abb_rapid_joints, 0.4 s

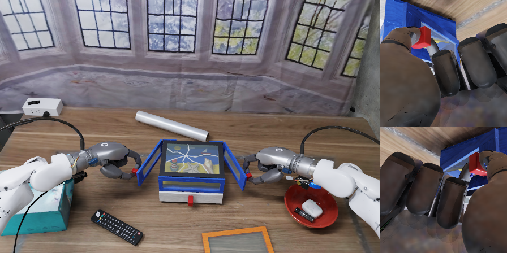R joints -33 -47 -26 -73 -25 40 23, 584 -176 112, 2 45 -89, -95 -27 -16, 12, tips -43 -150 233, -41 -170 232, -17 -140 136, 2 -141 135, 18 -144 125. L joints 25 49 37 -65 22 -43 -12, 593 179 113, 2 -45 -89, 95 -27 16, 11, tips -54 154 224, -55 175 224, -28 144 137, -6 148 132, 11 152 128. Camera -40 31 918, 72 -2 -69, 0 -100 3
T_ROB_R: MoveAbsJ [-32.8,-47.5,-26.1,-73.4,-25.4,40.1,22.9], vmax, fine, tool0;
T_ROB_R: g_MoveTo 11.8;
T_ROB_R: Set_thumb [-42.7,-150.2,232.9];
T_ROB_R: Set_index [-41.3,-170.2,231.8];
T_ROB_R: Set_middle [-16.7,-140.1,135.6];
T_ROB_R: Set_ring [2.2,-140.6,134.7];
T_ROB_R: Set_little [18.1,-144.3,124.7];
T_ROB_L: MoveAbsJ [25.2,48.7,36.7,-65.2,22.3,-42.8,-12.4], vmax, fine, tool0;
T_ROB_L: g_MoveTo 11.1;
T_ROB_L: Set_thumb [-54.3,154.1,223.6];
T_ROB_L: Set_index [-55.2,174.6,224.1];
T_ROB_L: Set_middle [-27.6,143.8,136.7];
T_ROB_L: Set_ring [-6.2,147.7,132.5];
T_ROB_L: Set_little [11.4,151.5,127.8];

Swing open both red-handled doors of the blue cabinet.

T_ROB_R: MoveAbsJ [-32.8,-47.6,-25.9,-73.4,-25.3,39.4,23.0], vmax, fine, tool0;
T_ROB_R: g_MoveTo 31.4;
T_ROB_R: Set_thumb [-47.7,-142.1,235.9];
T_ROB_R: Set_index [-44.2,-178.7,234.9];
T_ROB_L: MoveAbsJ [24.7,48.6,36.8,-64.4,22.1,-42.6,-12.4], vmax, fine, tool0;
T_ROB_L: g_MoveTo 30.9;
T_ROB_L: Set_thumb [-59.2,145.9,227.1];
T_ROB_L: Set_index [-57.9,181.6,226.5];
T_ROB_L: Set_little [11.3,151.6,127.7];
